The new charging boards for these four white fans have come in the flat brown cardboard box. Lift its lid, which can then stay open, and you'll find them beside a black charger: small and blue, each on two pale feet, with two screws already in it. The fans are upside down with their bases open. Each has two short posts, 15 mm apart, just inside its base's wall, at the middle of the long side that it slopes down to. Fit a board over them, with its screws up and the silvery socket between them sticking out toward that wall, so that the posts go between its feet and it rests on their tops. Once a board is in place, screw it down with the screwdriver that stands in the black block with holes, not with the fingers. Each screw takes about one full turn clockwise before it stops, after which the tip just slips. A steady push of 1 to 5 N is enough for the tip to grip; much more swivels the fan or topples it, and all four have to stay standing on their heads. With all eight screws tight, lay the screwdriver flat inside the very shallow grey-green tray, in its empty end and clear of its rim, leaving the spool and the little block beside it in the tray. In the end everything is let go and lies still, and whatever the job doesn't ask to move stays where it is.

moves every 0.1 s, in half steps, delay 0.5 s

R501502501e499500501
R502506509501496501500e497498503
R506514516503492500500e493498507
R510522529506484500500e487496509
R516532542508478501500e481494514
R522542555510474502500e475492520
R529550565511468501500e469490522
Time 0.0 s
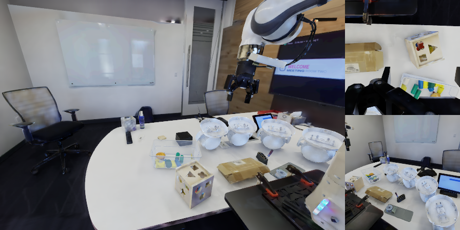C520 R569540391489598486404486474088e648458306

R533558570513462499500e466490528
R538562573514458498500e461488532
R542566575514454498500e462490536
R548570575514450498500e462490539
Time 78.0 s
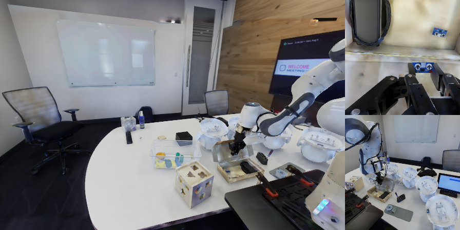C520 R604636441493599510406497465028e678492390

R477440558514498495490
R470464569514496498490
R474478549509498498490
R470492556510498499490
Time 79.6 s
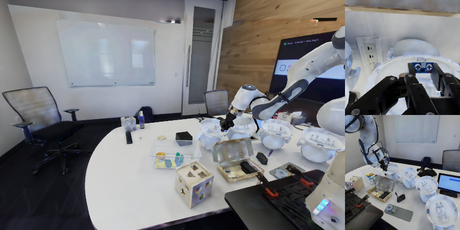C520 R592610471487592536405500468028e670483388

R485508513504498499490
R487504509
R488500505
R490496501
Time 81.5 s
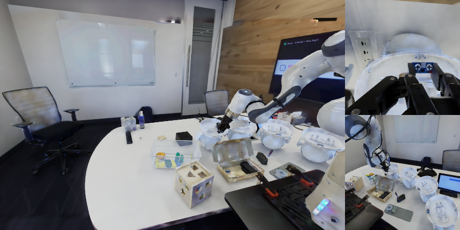C520 R588615476486591539406499467029e669490393

hold
hold
hold
hold
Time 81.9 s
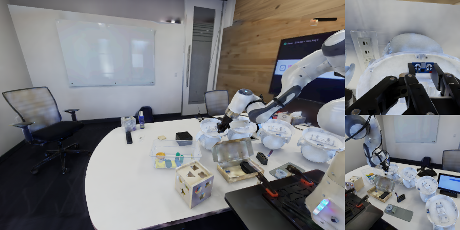C520 R589615476486591539406500467029e669489393

hold
R495512507499504501490e498512510
R488534519497508500490e490532528
R481546527499510499490e484542536
R477542526499508501490e485542535
R477536523
R485528519
R491522516
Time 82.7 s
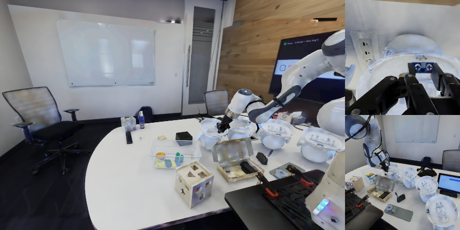C520 R589615475487591539405500468029e669489393

R493520517
R491518514
R491514508
R491508505
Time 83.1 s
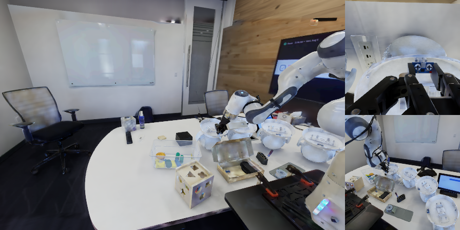C520 R587618476490592538404501472029e667491395

R496502501
R497496500
R501494499
R501494499
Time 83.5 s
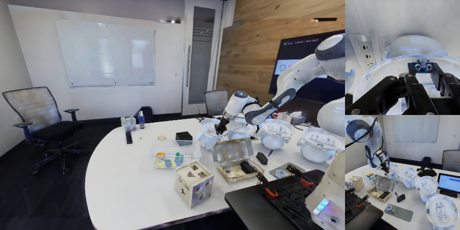C520 R587620478490592539404501472029e667493397

R501494499
R501494499
R501494499
R501494499
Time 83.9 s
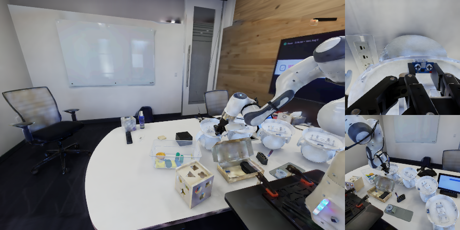C520 R586622479489592538404500472029e667495398

R501494499
R501494499
R501498499
R501502499
R500508500
R500510500
R499514501
R499516501
R499516501
R497514503
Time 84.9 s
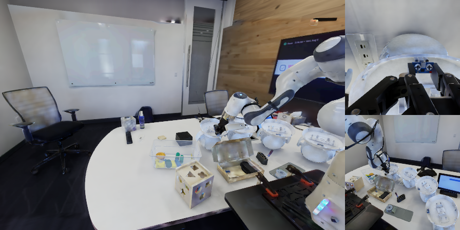C520 R586621479489591539404500472029e667495398

R497512503
R497512503
R496512504
R494510502
R496508501
R499506501
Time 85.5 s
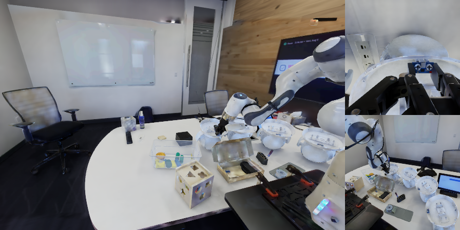C520 R587622479489591539404501472029e667495398

hold
hold
hold
hold
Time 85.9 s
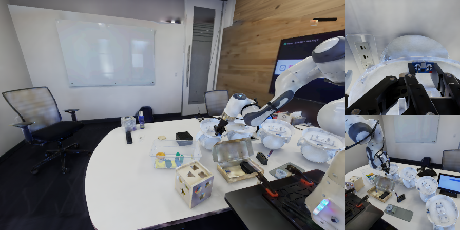C520 R586623479489591539404500472029e666496399

R500498500500498500514
R500498500500498500513
R500498500500498500513
R500498500500498500506
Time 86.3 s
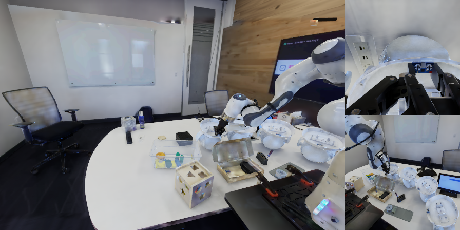C520 R586623479489591539404500472029e666496399

hold
hold
hold
hold
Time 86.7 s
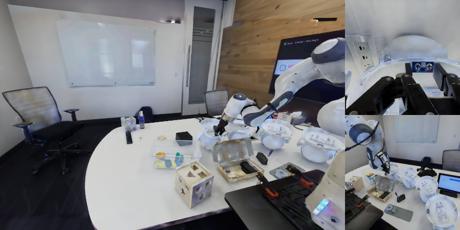C520 R586623480489591539404500472039e666496399

hold
hold
hold
hold
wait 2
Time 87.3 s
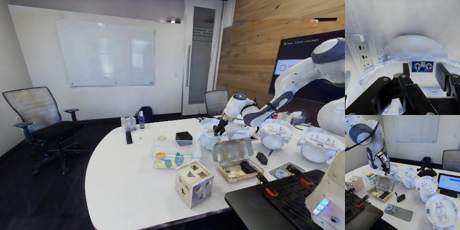C520 R586623480488591539404500471042e666496399

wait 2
R502482490
R503466482
R509436465496502498500
R517414450492504497500
R529400418485506492500
R539398390482508489500
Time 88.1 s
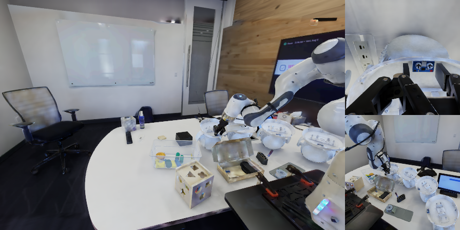C520 R586623480488591539404500471042e667496399

R546430374481508485500
R551466367483508481500
R549494368484508479500
R543506401487506482500
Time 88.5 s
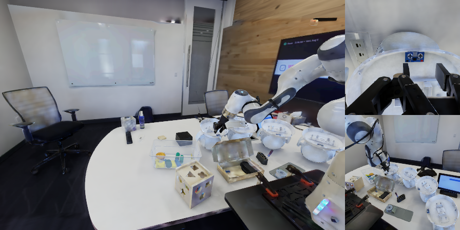C520 R584615477485592536404495472042e669492395

R539514409488508484500
R538522410488510484500
R536526402487510485500
R532520421490510485500
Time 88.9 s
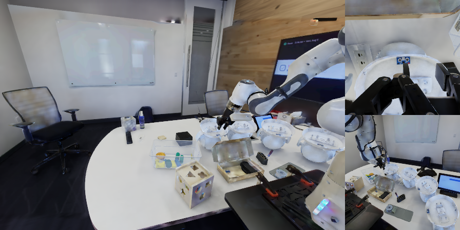C520 R586604463485595529404492474042e671480384

R531532430490512485500
R531546432490512485500
R530562428487512485500
R527552446491510487500
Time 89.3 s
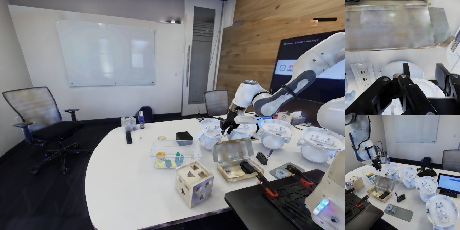C520 R588606450488597523403494475042e670476379

R522562456491510487500
R518574466489510488500
R515590465488512489500
R510574475491510490500
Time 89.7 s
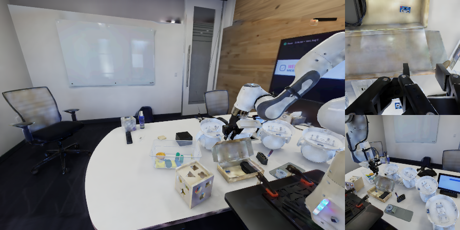C520 R589611439490598517403494477042e670475378

R505580485489510491500
R505586493489510491500
R504594496489510491500
R503582497492508491500
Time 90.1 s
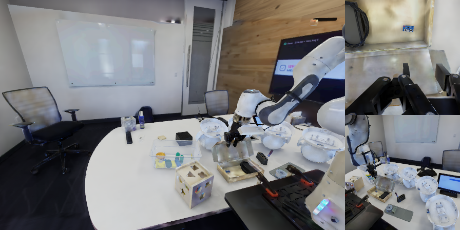C520 R592619432493599511402496480042e669477382

R503576500492508491500
R503568503495508491500
R505560506498508491500
R505554506499506490500
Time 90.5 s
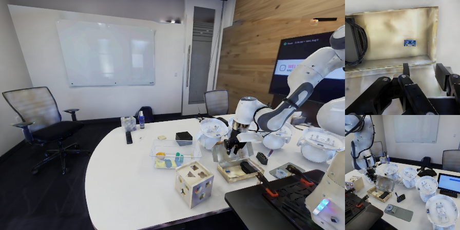C520 R593630429495600506402496482042e669484389

R507548505499506490500
R507540505499506490500
R508536506501506492500
R510532505501504492500
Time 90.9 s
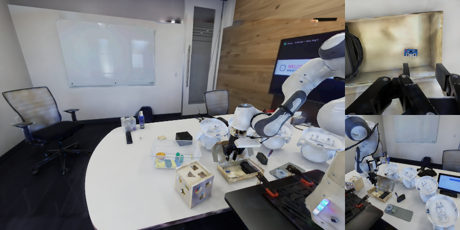C520 R592640428496600501401496484042e669492395

R511532504502504490500
R511532504502504490500
R510526502502504490500
R510520502502506490500
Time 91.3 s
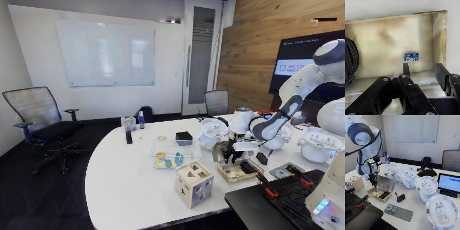C520 R592645428496600500401496485042e669497398

R510514502502506490500
R511512504502504490500
R511510504502504490500
R513510502502504490500
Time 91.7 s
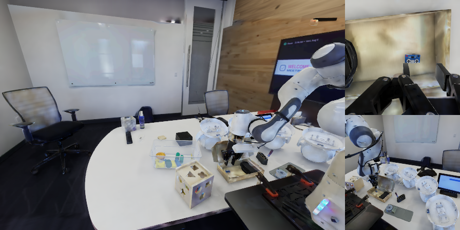C520 R592648428496600499401496484042e669500400

R510508502501504492500
R507506502500502494500
R504502502
hold
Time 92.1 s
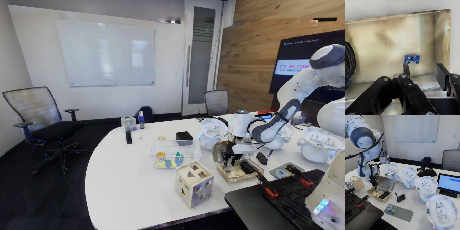C520 R592649428496600499401496485042e669501400

hold
hold
hold
hold
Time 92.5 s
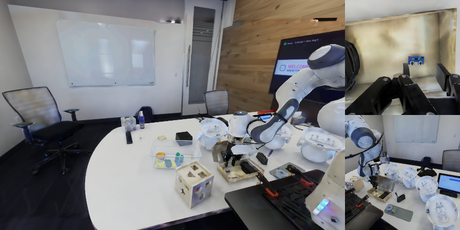C520 R593650428500600500401500486042e667501401

R500520500
R500538500
R499546499
R493550498
R489548499
R487542501
R486536502
R487528501
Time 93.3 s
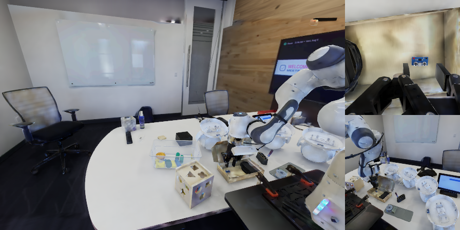C520 R594652428501600500401501487042e667502402

R489524502
R490524501
R490524501
R489522499
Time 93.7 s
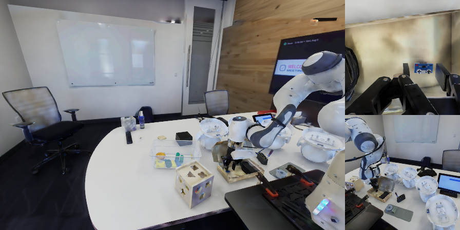C520 R595659428502600499401502486042e667507404

R489518499
R489512499
R489508499
R490506501
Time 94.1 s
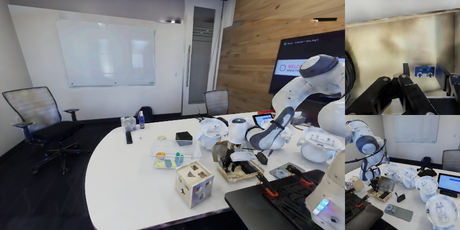C520 R594662428502600499401502487042e666510405

R490504501
R492504499
R492502499
R494502500
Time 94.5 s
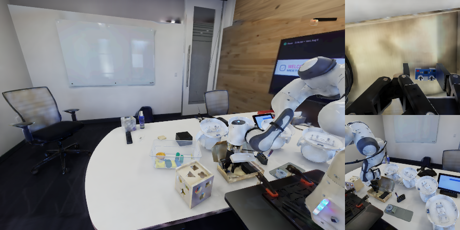C520 R594664428502600499401501487042e666512406

R496500498
hold
hold
hold
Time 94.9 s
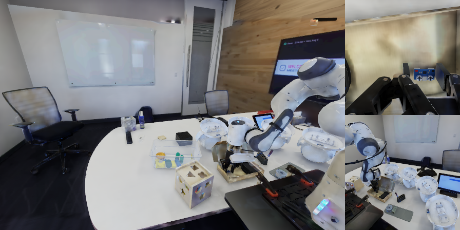C520 R594664428501600499401501487042e666513406

hold
R500498500500500500460
R500498500500500500460
R503498500500500500462
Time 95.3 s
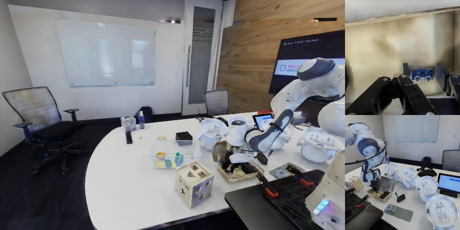C520 R593664428500600499401500487042e666513406

R503500497500500500472
R503500497500500500472
R503500497500500500472
hold
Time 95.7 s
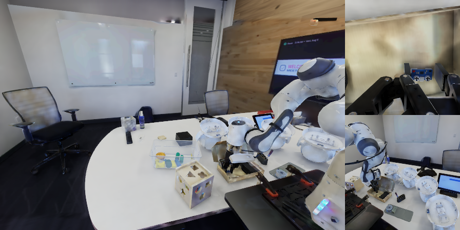C520 R593664428500600500401500487034e666513406

hold
hold
hold
hold
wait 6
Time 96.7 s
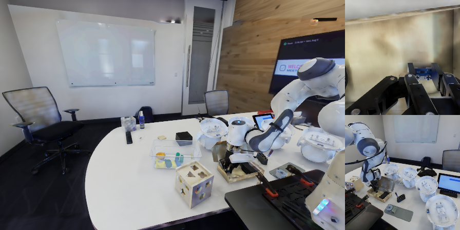C520 R593664428500600500401500487029e666512406

hold
R501478499
R501454499
R501422499501494499490
R498392504501490499490
R501384507504472496490
R505386506506458495490
R508396503509448492490
R508404501509444492490
R510408502509442492490
R510408502509442492490
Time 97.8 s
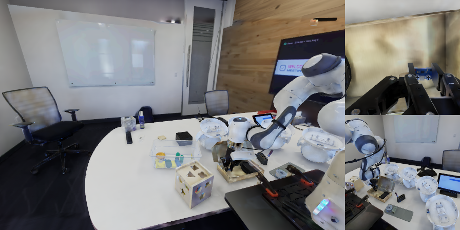C520 R592657428498600499401498485029e668508404

R511408506509442492490
R514408509509442492490
R515408514509442492490
R516410515510442491490
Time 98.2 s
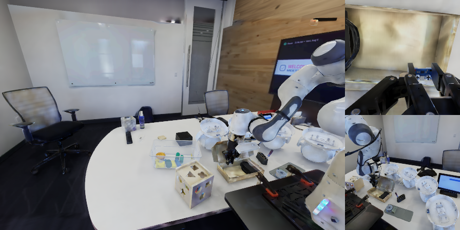C520 R592645428498600503407500463029e668496398

R519412521510440491490
R523414523510440491490
R525418528509440489490
R528420531509442489490
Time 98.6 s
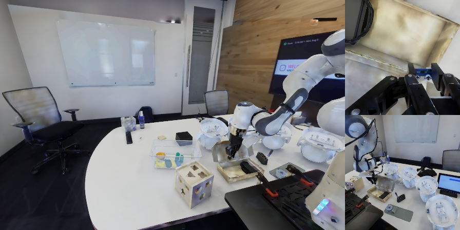C520 R593634429499600507421503439028e669487392

R532426536511442488490
R533432540511442488490
R537438545511442488490
R540444548509442489490
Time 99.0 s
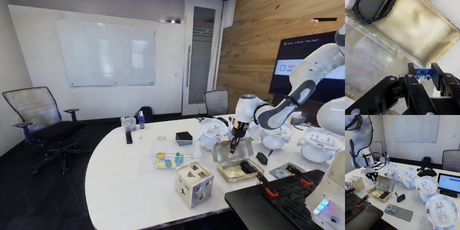C520 R595624431499599510441508420028e670480384

R539450551508442488490
R539456553508442488490
R539460559509442486490
R539462565509442486490
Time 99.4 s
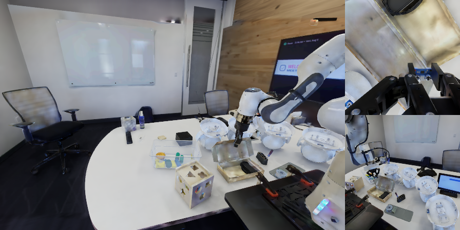C520 R600616436500599515466514407028e671475377

R538466570511442485490
R538468573512442487490
R538474573512442487490
R538478573509442486490
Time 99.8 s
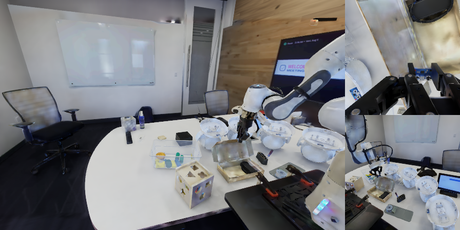C520 R607611441501598518493518402028e675473372

R538482573509442486490
R537484574509442486490
R538486576509442486490
R538488576508442488490
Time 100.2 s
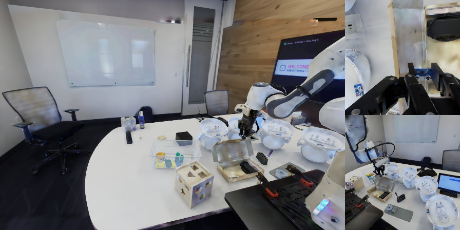C520 R615609449502597523525522405028e677473370

R538488576508444488490
R538486576509444486490
R536486577509444486490
R535486576508444485490
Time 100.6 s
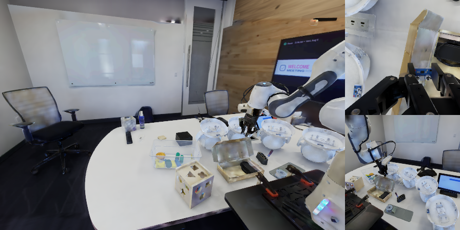C520 R622608456503596526548522415028e680475370

R534486577508444485490
R535486579509444484490
R535490579509444484490
R535494579509444484490
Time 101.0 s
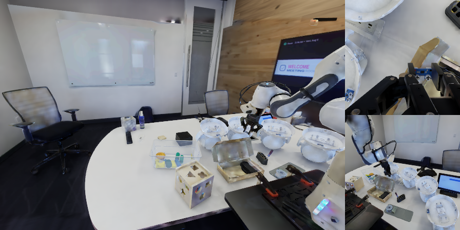C520 R629608463504595530570519431028e684478370

R529502578508444485490
R521508575509448486490
R507508566508458491490
R498512558507468493490
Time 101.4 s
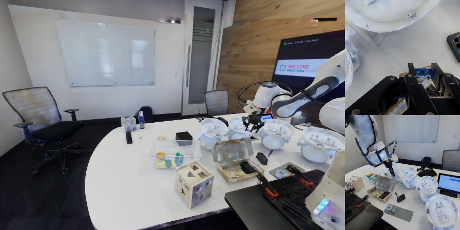C520 R636608471505594533587512453028e687481371

R493514552506476495490
R491512550504482496490
R490510546504486499490
R492506545504486499490
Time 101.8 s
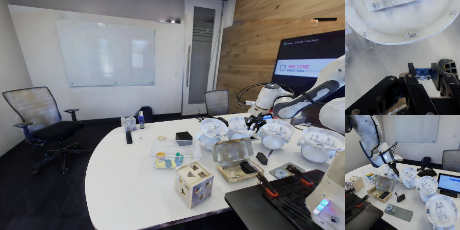C520 R643610478504593537597505476028e690485373

R493506544504488499490
R493506541504488499490
R493506541504488499490
R491500538504490499490
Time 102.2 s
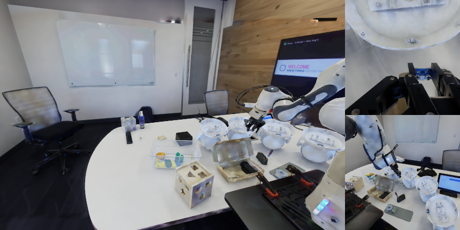C520 R644614481504592538599501487028e691489376

R491496535506492500490
R488492532504494502490
R490490531504494502490
R490488528504496502490
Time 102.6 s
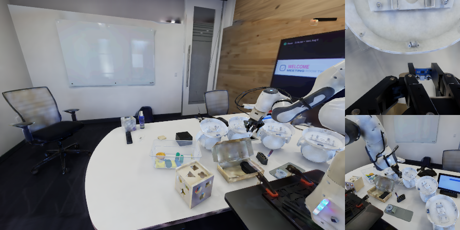C520 R645616483504592539600500491028e692491377

R490488528
R491490524
R493494517
R497498508
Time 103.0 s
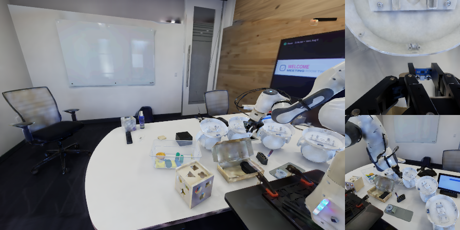C520 R645617484503592539600499493028e692493378

hold
hold
R502502496
R502500496
